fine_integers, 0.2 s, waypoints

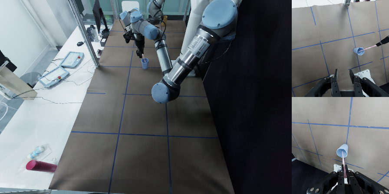R 480 -51 249, -46 27 -85, 3 -95 -31, 8. L 444 244 363, -5 -14 -99, -24 -96 15, 44. Camera 373 1119 1013, 2 -57 -82, -100 -3 -1
48020,-5110,24886,-27579,-1481,6588,835,44371,24403,36298,29725,-3622,-523,4430

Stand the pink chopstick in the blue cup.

47880,-5037,22696,-27602,-1476,6579,11,44367,24402,36290,29738,-3620,-528,4473
